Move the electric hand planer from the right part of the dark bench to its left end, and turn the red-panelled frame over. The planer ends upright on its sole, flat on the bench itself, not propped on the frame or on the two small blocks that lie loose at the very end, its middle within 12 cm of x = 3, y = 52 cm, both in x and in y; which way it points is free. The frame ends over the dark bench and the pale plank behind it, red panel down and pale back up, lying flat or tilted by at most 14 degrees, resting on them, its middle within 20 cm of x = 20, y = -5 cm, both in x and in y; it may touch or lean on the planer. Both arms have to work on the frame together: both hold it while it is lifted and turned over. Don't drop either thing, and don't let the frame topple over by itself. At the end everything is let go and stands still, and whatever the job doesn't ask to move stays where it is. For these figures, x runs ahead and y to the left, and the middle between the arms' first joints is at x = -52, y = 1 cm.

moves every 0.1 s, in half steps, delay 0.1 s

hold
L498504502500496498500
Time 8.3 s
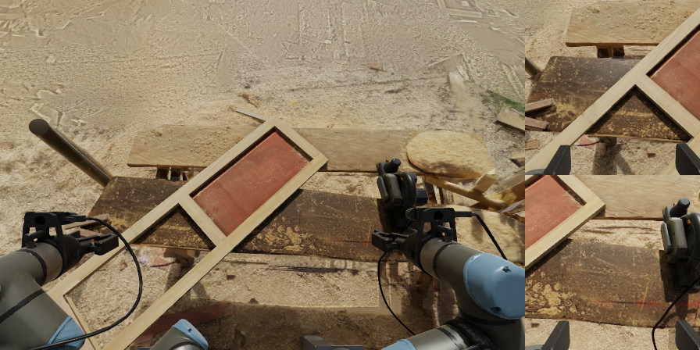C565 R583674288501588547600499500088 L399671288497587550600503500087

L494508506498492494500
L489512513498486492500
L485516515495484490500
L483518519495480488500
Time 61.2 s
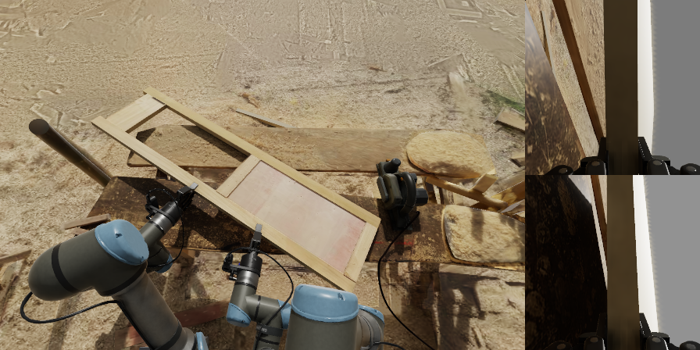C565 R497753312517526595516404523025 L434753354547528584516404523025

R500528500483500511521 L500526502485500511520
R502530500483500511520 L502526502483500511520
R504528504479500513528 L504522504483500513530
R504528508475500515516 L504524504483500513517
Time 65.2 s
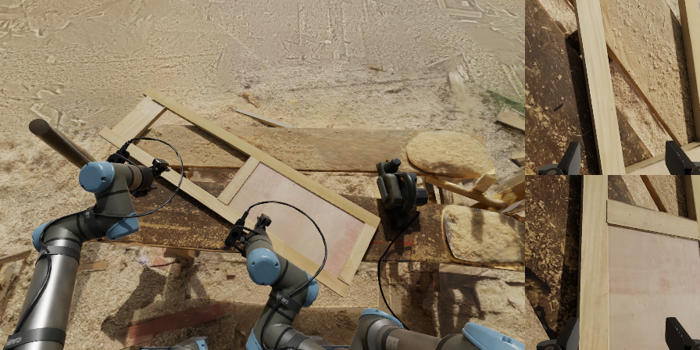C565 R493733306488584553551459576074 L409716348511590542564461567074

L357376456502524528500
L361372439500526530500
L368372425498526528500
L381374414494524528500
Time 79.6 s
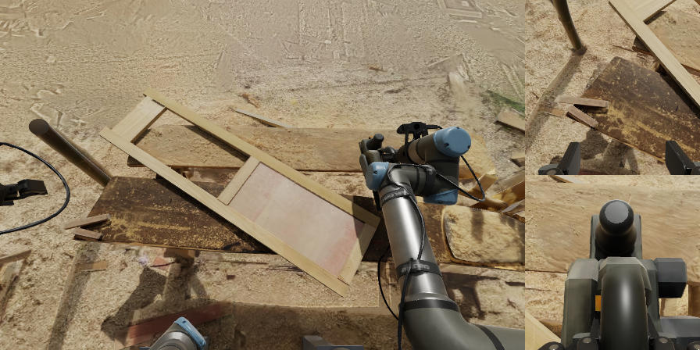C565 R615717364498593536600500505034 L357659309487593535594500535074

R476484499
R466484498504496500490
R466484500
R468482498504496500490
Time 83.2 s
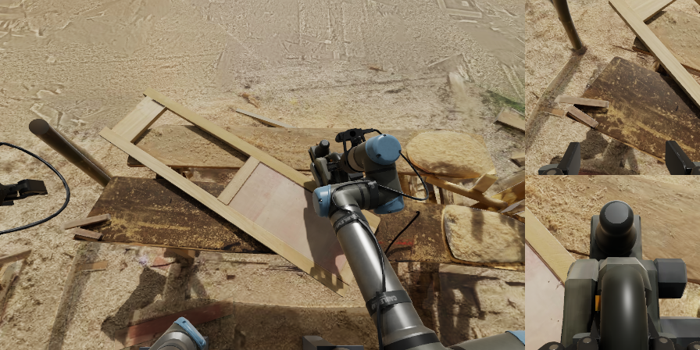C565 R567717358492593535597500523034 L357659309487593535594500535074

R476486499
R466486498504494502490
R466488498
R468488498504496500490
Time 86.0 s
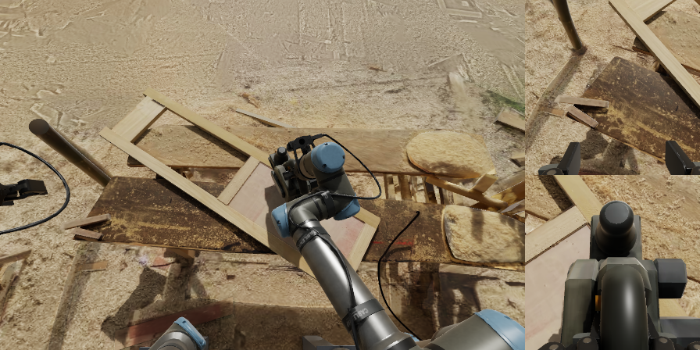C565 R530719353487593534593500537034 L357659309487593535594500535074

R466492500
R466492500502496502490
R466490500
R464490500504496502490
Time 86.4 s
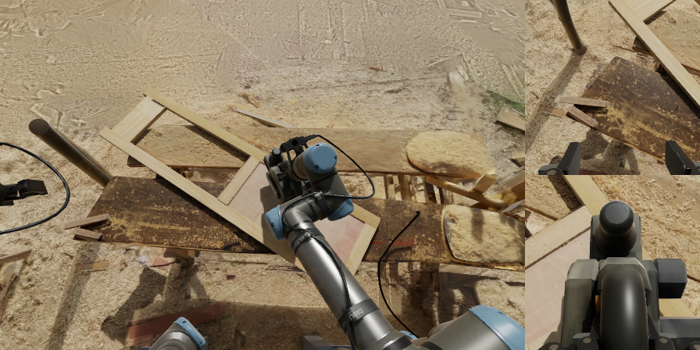C565 R524720352486593533592500539034 L357659309487593535594500535074

R464490500504496502490
R466492500
R478494499
R476492501502498502490
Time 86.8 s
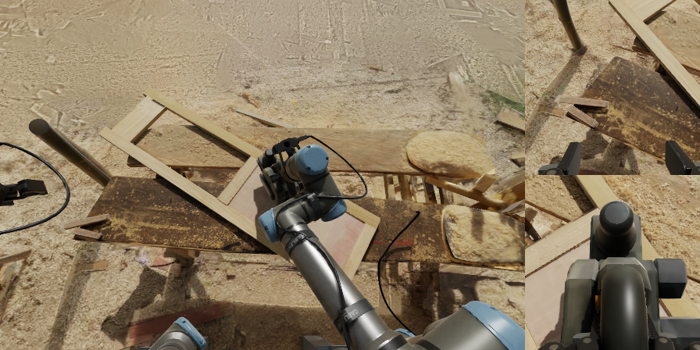C565 R518720351485593533591500541034 L357659309487593535594500535074

R474490501
R464492500502496502490
R464492500
R464492502502496502490
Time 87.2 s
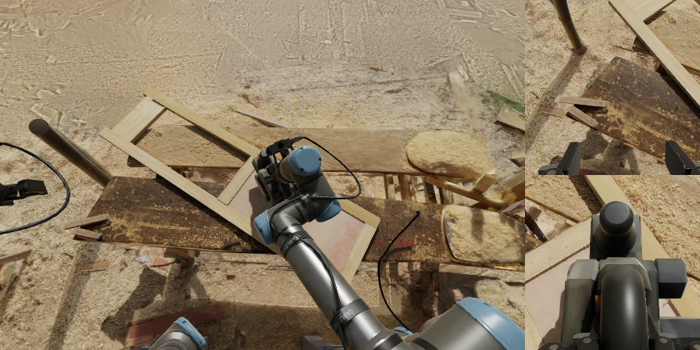C565 R514721350485593533591500542034 L357659309487593535594500535074

R464490502504496502490
R464490502
R466490500504496502490
R476492499
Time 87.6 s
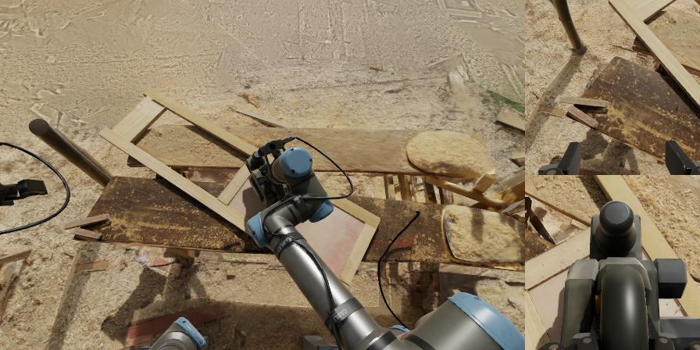C565 R508721350484593533590500545034 L357659309487593535594500535074

R476490501
R472490502502496502490
R464492500
R464492500
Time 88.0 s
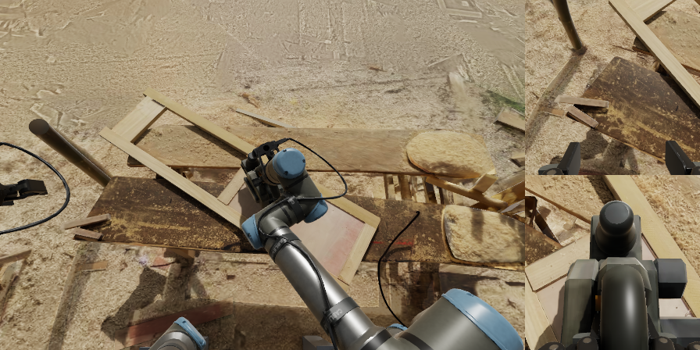C565 R503722349483593532589500546034 L357659309487593535594500535074

R464492500502496502490
R466490502
R466492500502496502490
R464492498502496502490
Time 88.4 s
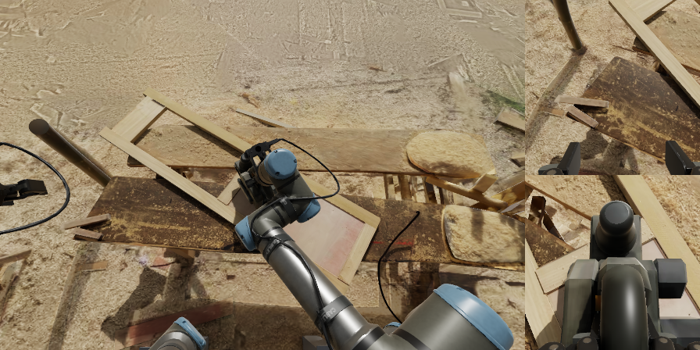C565 R497723348482593532588500548034 L357659309487593535594500535074

R474490501
R474490501
R472492502502498502490
R464492500502496502490
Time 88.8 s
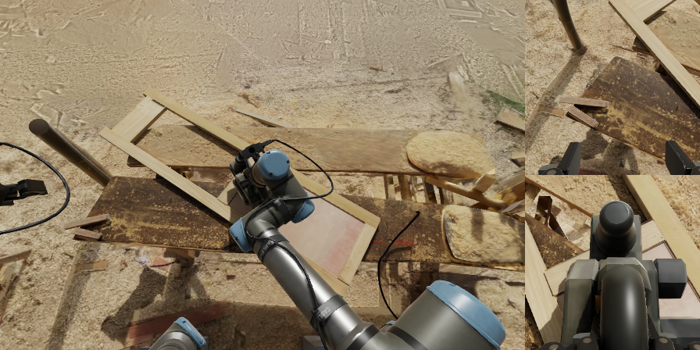C565 R492723348482593532587500550034 L357659309487593535594500535074

R466492500
R466492500502496502490
R464492500
R464490500502496502490
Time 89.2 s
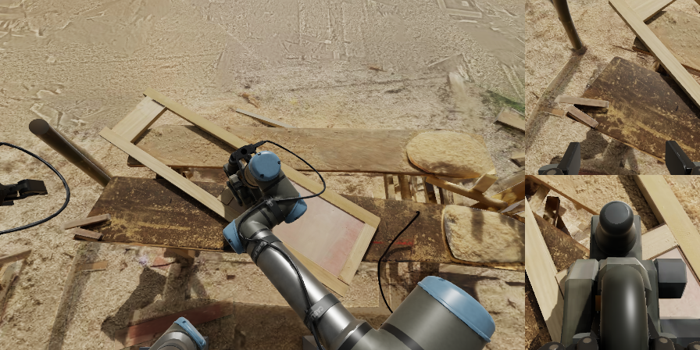C565 R487724347481593531586500552034 L357659309487593535594500535074

R464490498
R476490499
R476492499502496502490
R474492501
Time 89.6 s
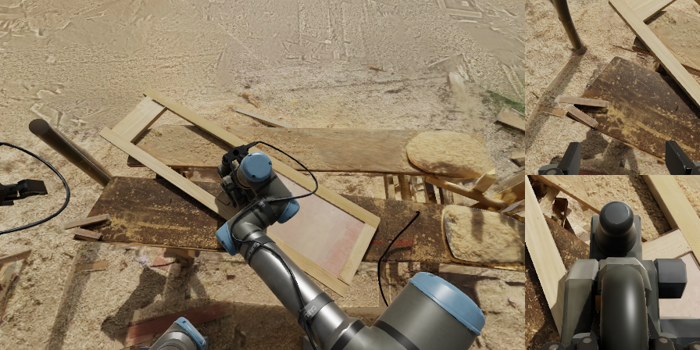C565 R481724346481593531585500553034 L357659309487593535594500535074

R464492500
R462490500502496502490
R464492500
R466492498502496502490
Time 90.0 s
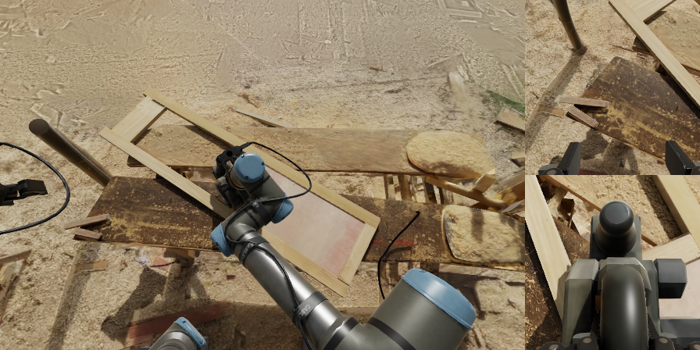C565 R476725346480593530583500555034 L357659309487593535594500535074

R466492498502496502490
R466492500
R472490502
R474492499502498502490
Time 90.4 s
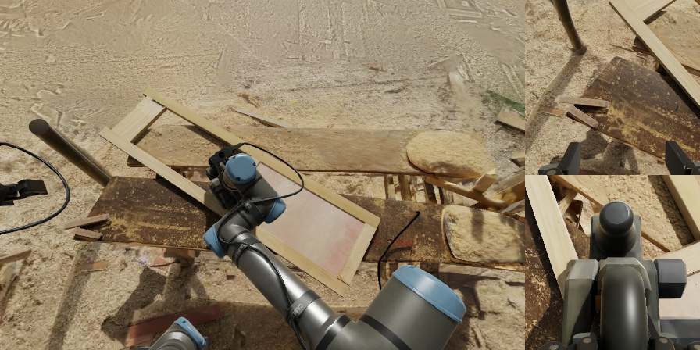C565 R470726345479593530582500557034 L357659309487593535594500535074

R472490500
R464490500502496502490
R464490500
R466492500502496502490
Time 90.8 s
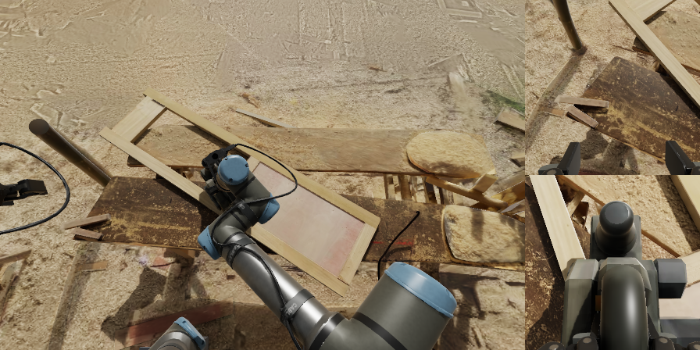C565 R465726344479593530581500558034 L357659309487593535594500535074

R466492498502496502490
R466492498
R464490498502496502490
R474490501
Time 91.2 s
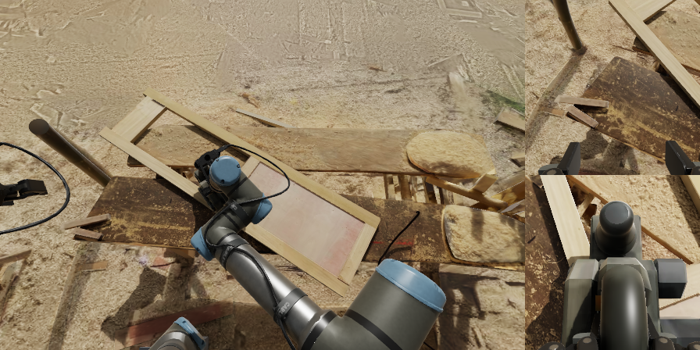C565 R459727344478593529580500560034 L357659309487593535594500535074

R474490501502496502490
R472492500
R464492498502496502490
R464490498502496502490
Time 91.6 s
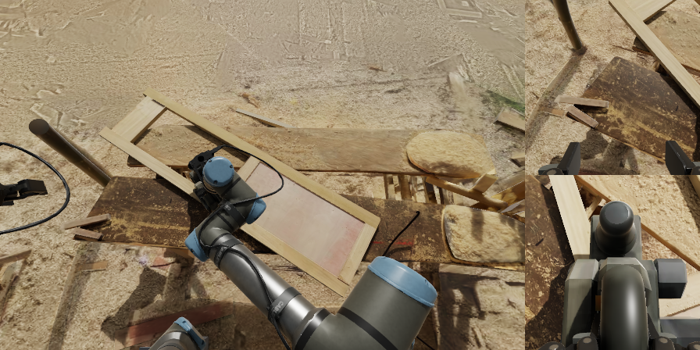C565 R454727343478593529579500562034 L357659309487593535594500535074

R466490500
R466492498502496502490
R466492500
R466492498502496502490
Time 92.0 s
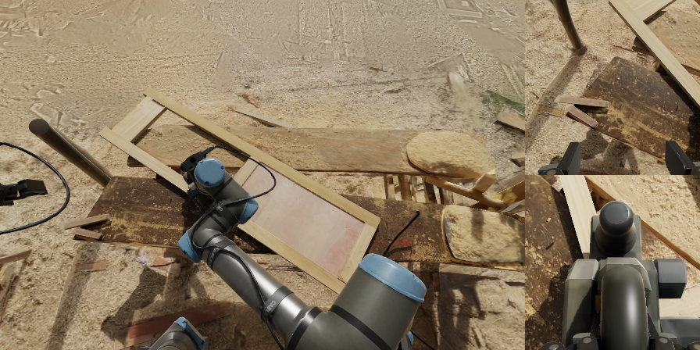C565 R449728342477593528577500563034 L357659309487593535594500535074

R474488499
R474490499502496502490
R472490502
R464490498500496502490
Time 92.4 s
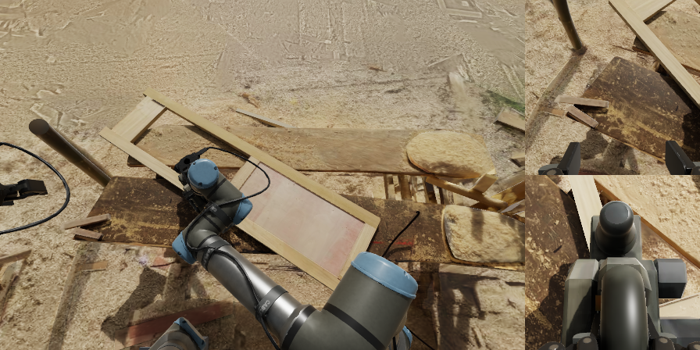C565 R444728342477593528576500565034 L357659309487593535594500535074

R464490498500496502490
R464490498
R464492498502496502490
R466490498
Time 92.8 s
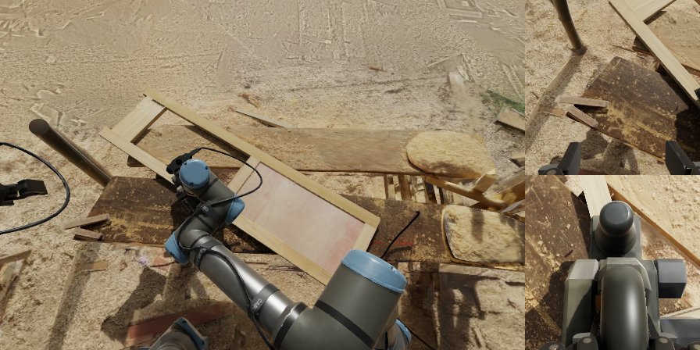C565 R438729341476593527575500566034 L357659309487593535594500535074

R464490500502496502490
R474490499
R474490499502496502490
R472490498
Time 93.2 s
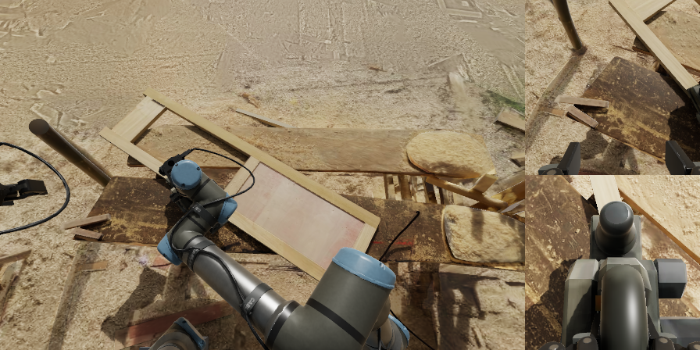C565 R433729340476593527574500568034 L357659309487593535594500535074

R464490498502496502490
R464490498
R466488500502496502490
R466488500
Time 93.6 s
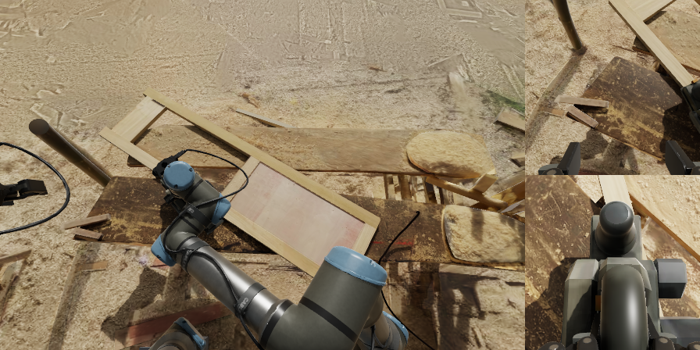C565 R427730339475593526572500569034 L357659309487593535594500535074

R466490498502494502490
R464490498
R474488499
R474488499500498504490
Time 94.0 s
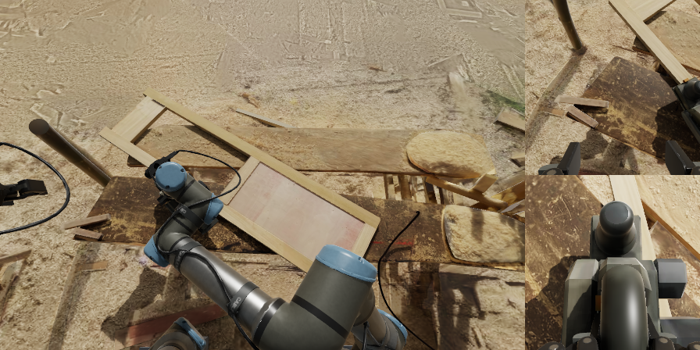C565 R422730339475593526570499571034 L357659309487593535594500535074

R472490500
R464490498500496502490
R464488498
R466488498502496502490
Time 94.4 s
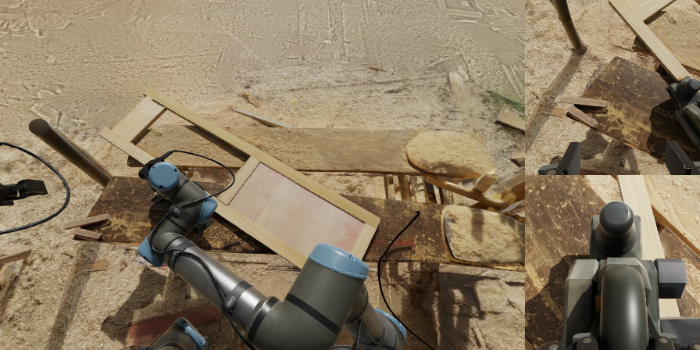C565 R417731338474593525569500572034 L357659309487593535594500535074

R464488498502496504490
R464488498502496504490
R462488498502496502490
R474488499
